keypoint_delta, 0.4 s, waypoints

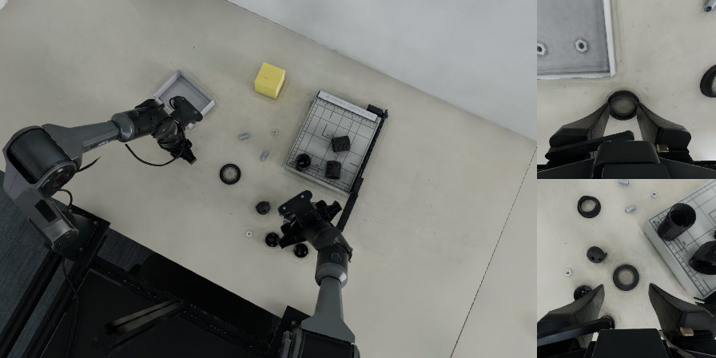R 77 1045 113, -22 91 36, 84 -1 54, 69. L -236 1082 302, 0 100 2, 69 1 -72, 42. Camera 1101, 0 98 19, 100 0 0

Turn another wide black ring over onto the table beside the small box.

R500500500496500499504500503 L498503497490500508509501489
